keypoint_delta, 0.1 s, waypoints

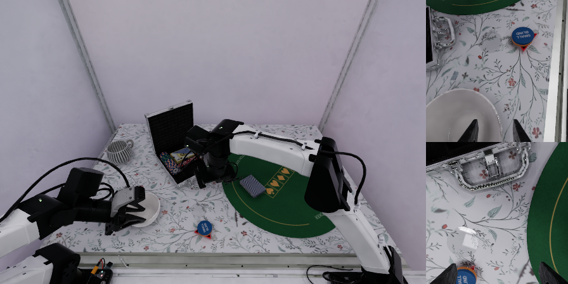R 2 549 434, -8 98 18, 93 1 36, 77. L -217 555 319, 72 64 27, 28 10 -96, 32. Camera 656, 0 64 77, 100 0 0

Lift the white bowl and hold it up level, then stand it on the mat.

R501501501504500501495500498 L504524504498499510499499501
